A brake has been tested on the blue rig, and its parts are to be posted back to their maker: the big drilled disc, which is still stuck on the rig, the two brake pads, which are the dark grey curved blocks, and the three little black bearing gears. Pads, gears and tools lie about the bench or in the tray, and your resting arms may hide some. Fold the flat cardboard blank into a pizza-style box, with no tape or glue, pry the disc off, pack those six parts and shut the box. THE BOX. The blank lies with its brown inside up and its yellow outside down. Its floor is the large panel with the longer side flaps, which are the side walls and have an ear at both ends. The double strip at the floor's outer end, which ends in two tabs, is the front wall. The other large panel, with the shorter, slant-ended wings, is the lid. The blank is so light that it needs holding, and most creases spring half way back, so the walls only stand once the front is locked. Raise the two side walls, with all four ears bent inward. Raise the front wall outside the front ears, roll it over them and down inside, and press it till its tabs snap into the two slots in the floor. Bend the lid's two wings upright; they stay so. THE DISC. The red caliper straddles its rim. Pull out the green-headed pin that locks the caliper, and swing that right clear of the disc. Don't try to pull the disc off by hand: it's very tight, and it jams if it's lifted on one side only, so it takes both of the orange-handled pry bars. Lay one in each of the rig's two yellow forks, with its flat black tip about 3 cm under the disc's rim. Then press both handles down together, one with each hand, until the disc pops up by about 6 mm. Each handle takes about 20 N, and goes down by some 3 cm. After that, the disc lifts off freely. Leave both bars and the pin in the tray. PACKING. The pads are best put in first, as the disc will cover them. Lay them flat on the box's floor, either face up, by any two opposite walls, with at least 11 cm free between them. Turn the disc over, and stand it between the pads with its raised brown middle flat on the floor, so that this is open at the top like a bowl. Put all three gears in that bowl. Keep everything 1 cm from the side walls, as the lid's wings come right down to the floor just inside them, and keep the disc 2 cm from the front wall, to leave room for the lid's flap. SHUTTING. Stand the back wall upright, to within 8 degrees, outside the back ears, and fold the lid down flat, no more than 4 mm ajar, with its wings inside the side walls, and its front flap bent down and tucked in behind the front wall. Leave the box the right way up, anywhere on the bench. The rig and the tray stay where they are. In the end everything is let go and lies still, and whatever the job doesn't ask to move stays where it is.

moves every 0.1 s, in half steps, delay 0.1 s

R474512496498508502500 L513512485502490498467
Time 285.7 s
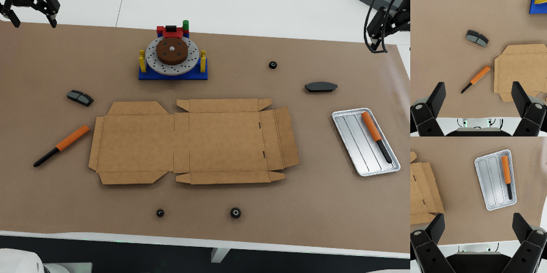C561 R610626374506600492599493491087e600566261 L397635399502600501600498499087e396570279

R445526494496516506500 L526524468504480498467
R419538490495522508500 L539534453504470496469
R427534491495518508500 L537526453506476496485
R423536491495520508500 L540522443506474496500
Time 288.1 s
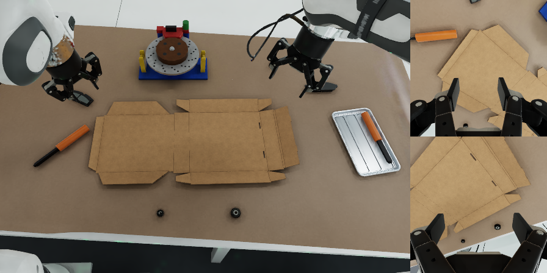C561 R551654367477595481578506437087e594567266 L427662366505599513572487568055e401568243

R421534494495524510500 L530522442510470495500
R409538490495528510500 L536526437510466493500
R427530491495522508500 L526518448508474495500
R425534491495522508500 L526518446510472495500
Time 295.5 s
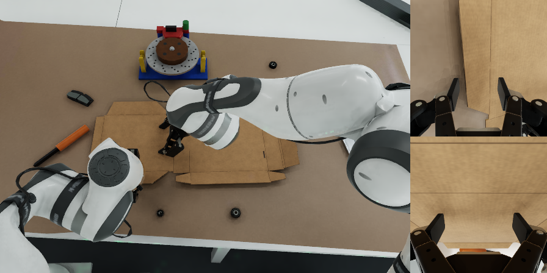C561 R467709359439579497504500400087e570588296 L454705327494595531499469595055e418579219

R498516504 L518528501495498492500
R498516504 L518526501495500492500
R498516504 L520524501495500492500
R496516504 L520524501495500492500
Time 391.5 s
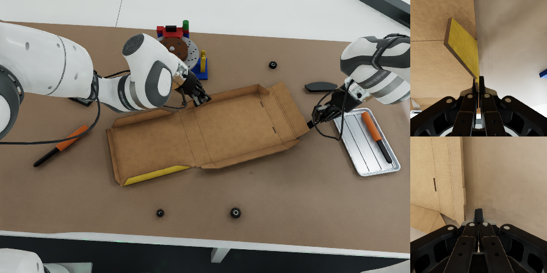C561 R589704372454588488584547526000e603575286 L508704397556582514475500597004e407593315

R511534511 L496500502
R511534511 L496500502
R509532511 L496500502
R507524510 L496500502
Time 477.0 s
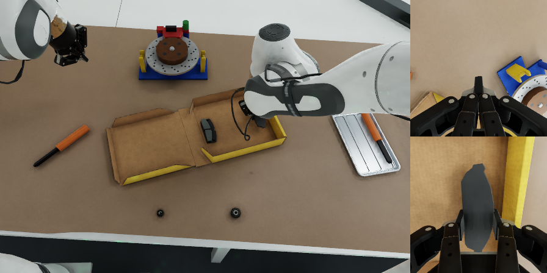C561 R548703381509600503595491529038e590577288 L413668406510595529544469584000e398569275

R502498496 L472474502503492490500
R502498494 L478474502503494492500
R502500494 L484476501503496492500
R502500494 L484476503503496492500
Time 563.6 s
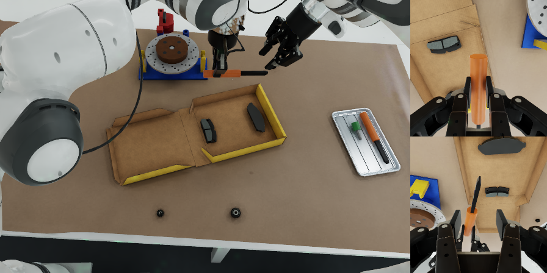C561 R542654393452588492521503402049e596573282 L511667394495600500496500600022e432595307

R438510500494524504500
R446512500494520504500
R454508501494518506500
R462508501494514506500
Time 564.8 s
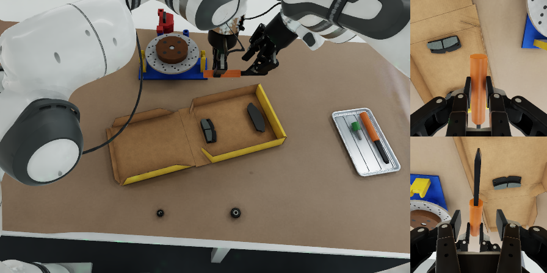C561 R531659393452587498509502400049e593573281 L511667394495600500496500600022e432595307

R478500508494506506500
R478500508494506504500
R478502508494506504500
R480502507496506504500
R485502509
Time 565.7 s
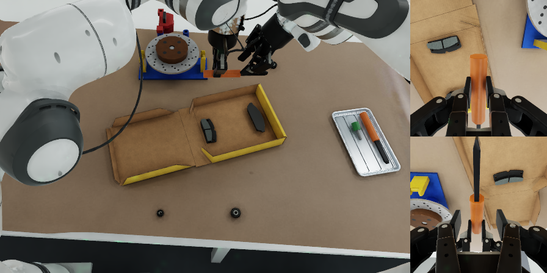C561 R528659393449586497506500400049e593573282 L511667394495600500496500600022e432595307

hold
hold
R502500496
R502500496
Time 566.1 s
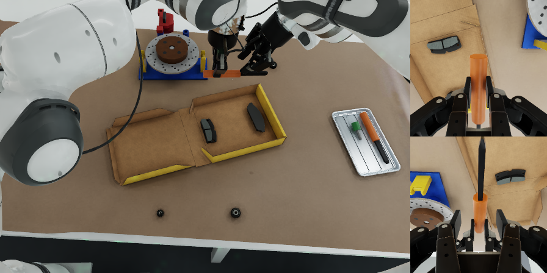C561 R528659394449586498506501400049e593574283 L511667394495600500496500600022e432595307

R502500496
R502500496
R502500496
R502500496
R502500496
R502500496
R502500496
R502500496
R502500496
R502500496
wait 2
R494512498
R488524497
R488524499
R486528501
R484530507
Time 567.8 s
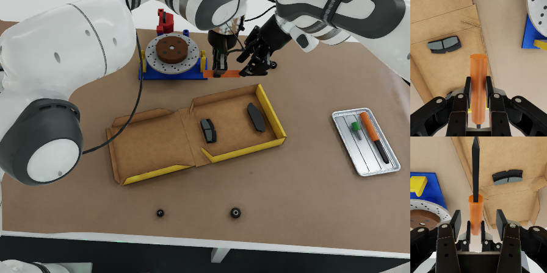C561 R527661392450586496507499400049e593574283 L511667394495600500496500600022e432595307

R485530511
R485528511
R485526511
R485524511
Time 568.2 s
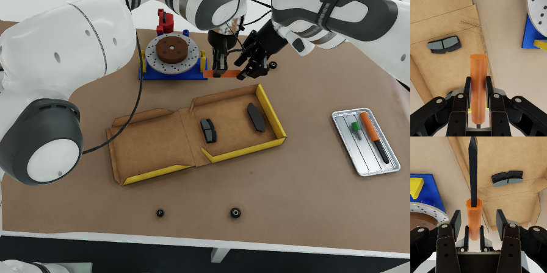C561 R526664392450586495507498400049e592574284 L511667394495600500496500600022e432595307

R485524511
R485522511
R487516511
R489512511
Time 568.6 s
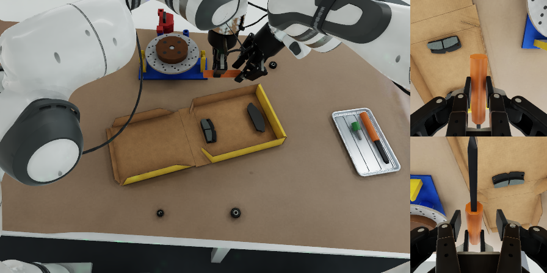C561 R525666392450586495507498400049e592575285 L511667394495600500496500600022e432595307

R491508511
R493506513
R493506509
R494506504
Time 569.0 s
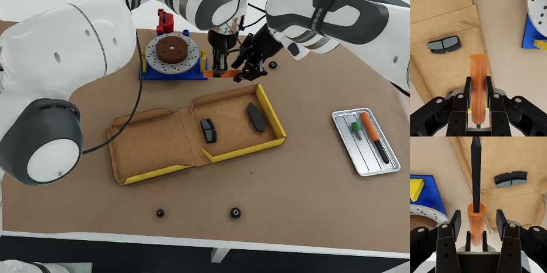C561 R524667393450586497506500400049e592575285 L511667394495600500496500600022e432595307

R496504502500498502460
R498502500500498500460
R502498502500498500460
R502496502502498500468
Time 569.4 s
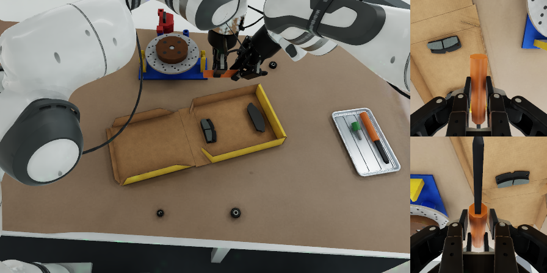C561 R523668393449586497505500400027e591575286 L511667394495600500496500600022e432595307

R502496502500498500477
R502496502500498500477
R502496502500498500477
R502496502
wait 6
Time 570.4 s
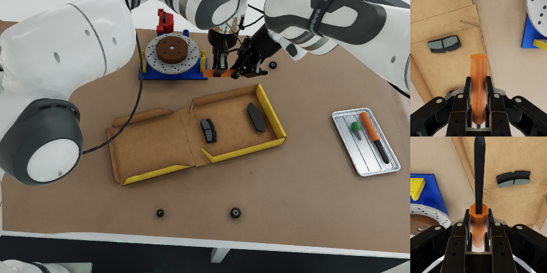C561 R523667394449586497506500400022e592575286 L511666394496600500495500600022e432595307

hold
hold
hold
hold
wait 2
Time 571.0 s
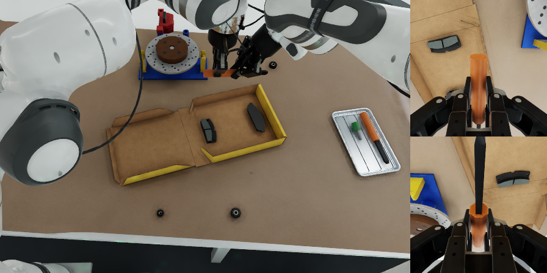C561 R523668393449586496507500400022e592575286 L511667394496600500495500600022e432595307

hold
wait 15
L498500502500500500520
L498500502500500500520
L498500502500500500520
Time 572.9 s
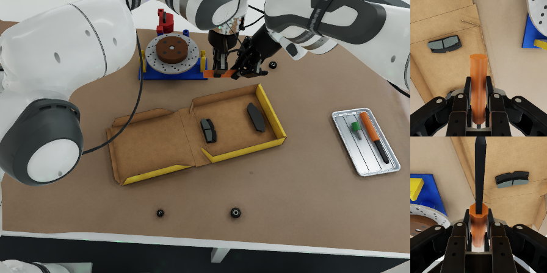C561 R523668393450586496507500400022e592575286 L511667393495600499496500600029e432595307

L498498502500498500512
R500504496 L502492504
R500506494 L504490504
R500506494 L504490504
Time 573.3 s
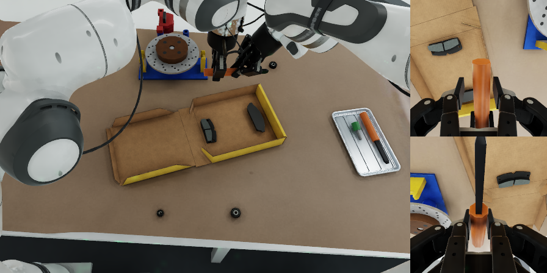C561 R524667394450586497507501400022e592575286 L511668393495600499497501600042e432595307

R500506494 L504490504
R500506494 L504492504
R500504496 L502494502
R498502496
L490474497
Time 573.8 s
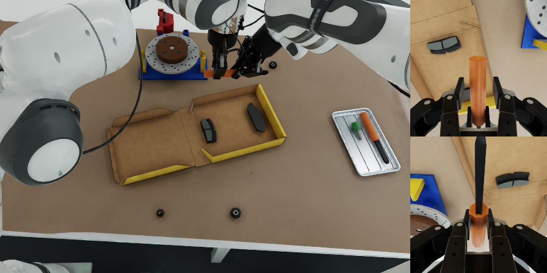C561 R524668394450586496507500400022e592575286 L511667394495600500496500600042e432595307

L480448495
L458432499510506495500
L438426502517512491500
L420450502529520486500
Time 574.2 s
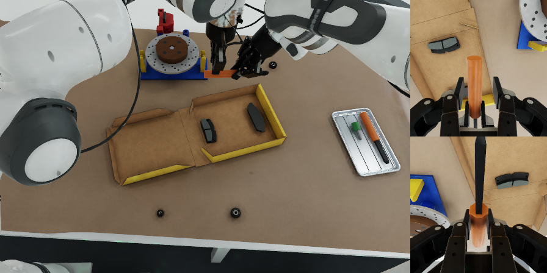C561 R524668393450586496507500400022e592575286 L509661395496600502495498600042e430593305

L408476497535526483500
R525502490502488502490 L403504485537528483500
R555504480502474502490 L402520475537530483500
R562506476502470502490 L419522466529524486500
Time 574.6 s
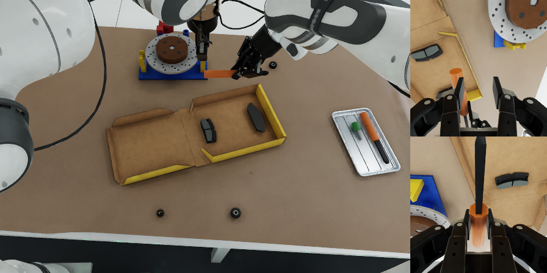C561 R524668393450586496508500400022e592575286 L500655401506598519504481598042e420582296

R582506472502462502490 L423520467529524486500
R590506468502458500490 L426516473531524486500
R578502470502462500490 L436512476527522488500
R584502470504460498490 L430512481529522488500
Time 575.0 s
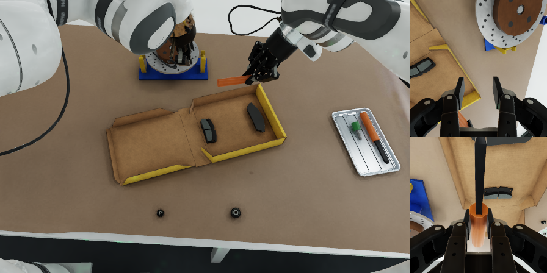C561 R534670389450586487524499403022e595575287 L491658401517593532512466593042e412574286

R590502468504456498490 L427510483533522486500
R580500472504458496490 L435506485529520488500
R586500472504456496490 L429508483531520488500
R592502471504454496490 L427506485533522488500
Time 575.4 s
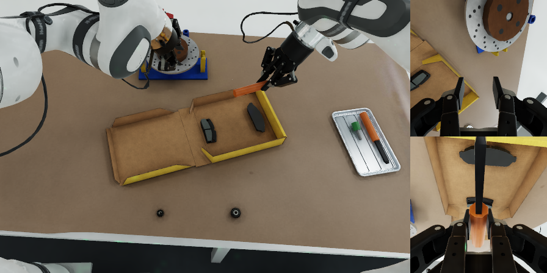C561 R547671384453586478542500409022e597575287 L482660403529585543518451585042e408571279

R581502476504460498490 L435504485531520490500
R587506476502458498490 L437504484530518492500
R565504483502468498490 L447500484526512496500
R573506481502464498490 L455496485524512496500
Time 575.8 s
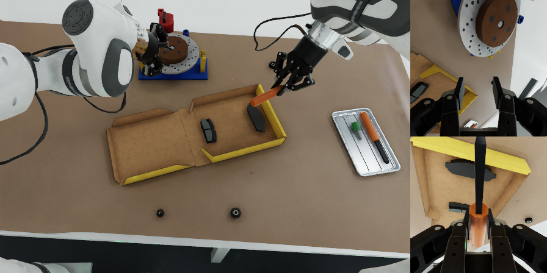C561 R556672381457586472555500417023e599575287 L475662404538578550520440577042e406570276

R553504488502472498490 L457496485524512496500
R549504490502474498490 L459496485522512496500
R565506485502468498490 L455496489522512498500
R555504490500472498490 L457494493522512496500
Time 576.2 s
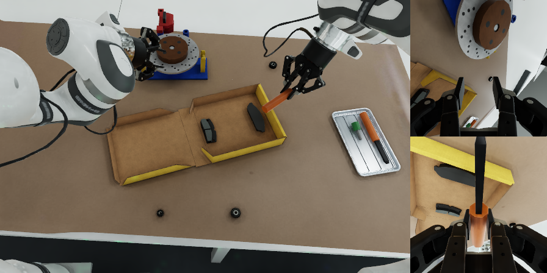C561 R562673378461586468564501423023e600575287 L471664403545571555521432570041e407570275

R573506485500464498490 L452492499524512496500
R560506492500472498490 L458490501522512496500
R554506494500474498490 L464490501520512495500
R565510489500468498490 L456492501526516492500
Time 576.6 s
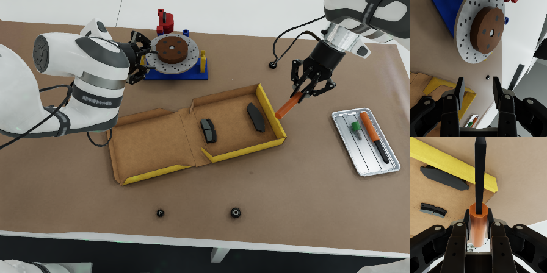C561 R570673375465586464573501432023e601575287 L465664404550563559522424562041e406570275

R585512482500458498490 L442496500531520488500
R583512482500460500490 L440496500529518490500
R591512482498458500490 L430498499531518490500
R597514479498454500490 L427502491533518488500
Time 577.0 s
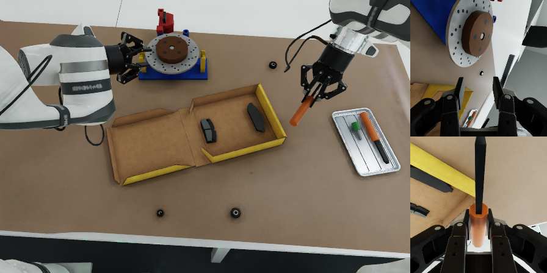C561 R578674372471587460582501443023e602575287 L460665407559552562521416550041e404570276

R585512482498460498490 L437504484529516490500
R589512482498458498490 L435508483531516488500
R595514477498454498490 L435512485531518488500
R585512480498458500490 L445512486527514490500
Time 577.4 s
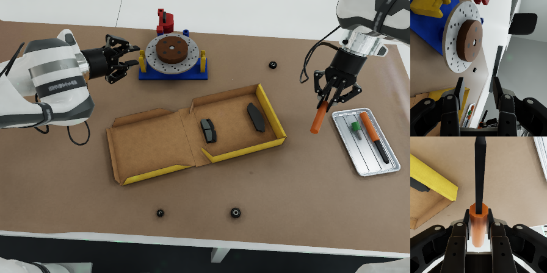C561 R590675368479587456591500459023e603576287 L452665408568538563519408535041e400570277

R590512476498458500490 L446528496529514488500
R596514471496456500490 L452544503531516488500
R586514472496460498490 L462550507527514490500
R590514468496458498490 L471564516524510492500
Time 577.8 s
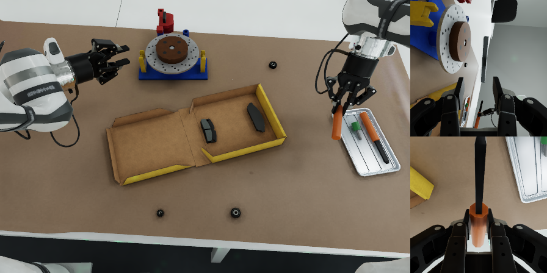C561 R601677366488587453597501476023e604576287 L446665408577521561513403519041e398571281

R596514465498454498490 L485570521520508493500
R586512468498458498490 L494560525516506495500
R586522468500460498490 L502556526512504497500
R588532468502458498490 L504554528510500499500
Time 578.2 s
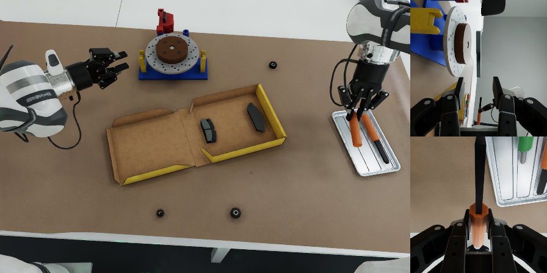C561 R613680361497586450600501496023e606576287 L444673411581511557508401509041e399576293

R580534470502462498490 L506544522508500499500
R570550473502466498490 L509544519506498500500
R560562476502470498490 L513546519
R547552483502476498490 L511540515
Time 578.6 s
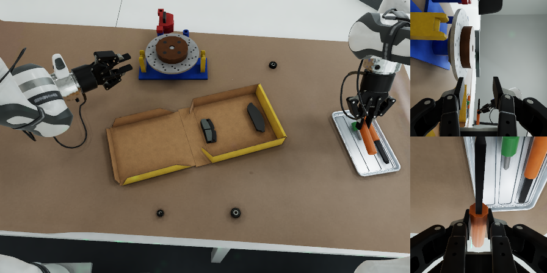C561 R622687359504587450600500510023e607576287 L446677414581508557506400506041e400579299

R535558485500482498490 L515542515
R528558494500486498490 L515540515504498502500
R524558500500488498490 L515540513
R524558502500488498490 L517544513
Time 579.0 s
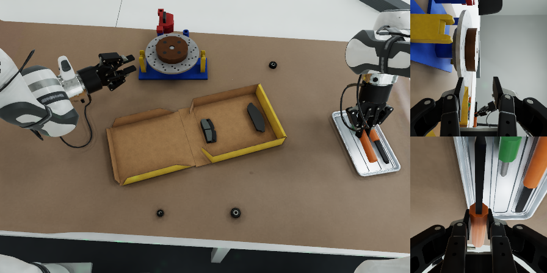C561 R623694357506587451599500513023e607576287 L448680415581508558506400506041e401582302

R524552502500490498490 L517544513504498502500
R522544502500490498490 L515542513
R522532504500490498490 L513536511
R522520504500492498490 L511534509
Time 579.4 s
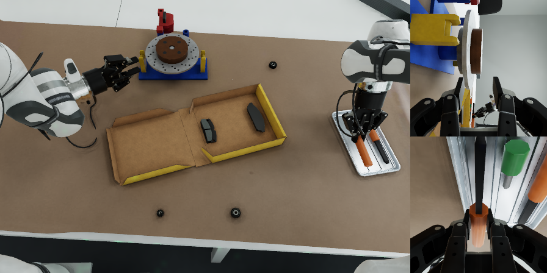C561 R624701356506587451599501514023e608577290 L451684417582507558505400505041e402584306

R522512504500492498490 L509532507502498502500
R522508504500492498490 L509532507
R522508504500492498490 L511532507
R520508505500492498490 L511532507504498502500
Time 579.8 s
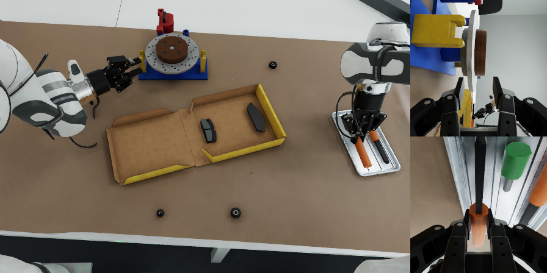C561 R624702356506587451599501514023e608578290 L452686418582506557504400505041e402586308

R520508505500492498490 L508528505
R518508505500492498490 L504524502
R512506503500494500490 L500522500
R506504502 L500518500
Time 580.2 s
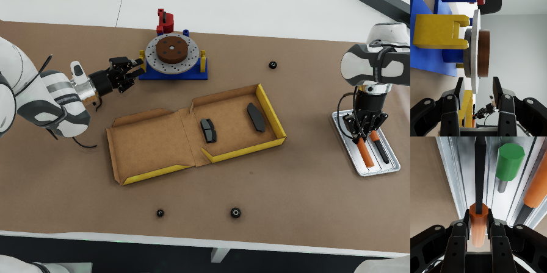C561 R626702357508587451599500516023e608578291 L453688419582506557504400504041e403588310

L500516500
L500516500
L500516498
L500512498
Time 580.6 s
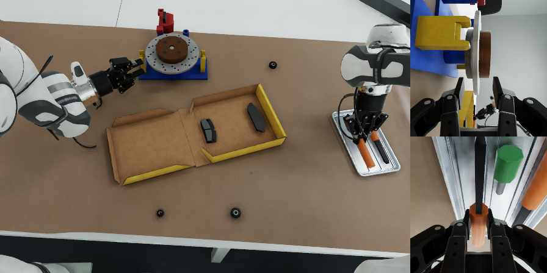C561 R627703357509587451598500518023e608578291 L453689419581506558505400503041e403588310

L500506498
hold
hold
hold
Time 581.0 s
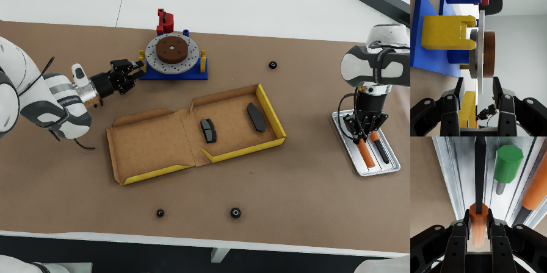C561 R627703357509587451598500518023e608578291 L453690419581506558505400503041e403589311

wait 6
R498510500 L511498507
R498520502 L523498514500500496500
R498530502 L534498522
R498540504 L540504527502500496500
R498534502 L540510531
R498526500 L539518535500500498500
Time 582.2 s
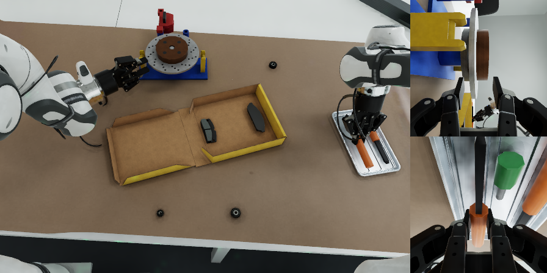C561 R626705357508587452598500518023e609579292 L457688421581503558503400501041e405589311

R500516500 L537520535500500498500
R500508502 L535522536
R500506502 L524520528
R500506502 L513520519
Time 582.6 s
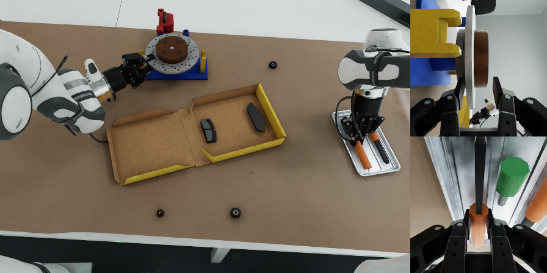C561 R626707357508587451598501518023e609580293 L463688425581500558500400500041e406592314

R500506502 L505518514
R500506500 L501518510
R500504500 L499516508
L499516508
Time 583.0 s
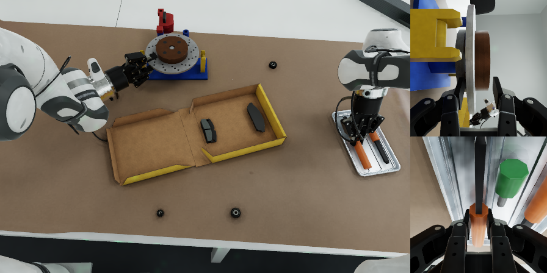C561 R626707357508587451598501518023e609580293 L464688426581500558500400500041e407593315

R498502500500502498514 L501514508498498500460
R498500500500502498509 L500510506498500500460
R498500500500500498509 L502506504500500500460
R498498500 L500504502500500500476
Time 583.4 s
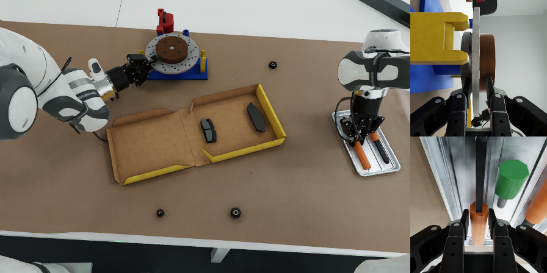C561 R626708357509587451598500518030e609580294 L464690427581501559501400500016e407593315

L500498500500500498491
L500498500500500500490
L500498500500500500490
hold
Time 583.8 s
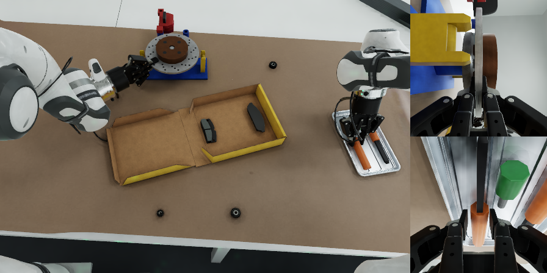C561 R626708357509587451598500518031e609580294 L464690427581501559501400501009e407594316

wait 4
R500470504 L500496500502500496490
R500440506 L500494500505500492490
R499412508 L500492500507500487490
R496418504 L500492500507500487490
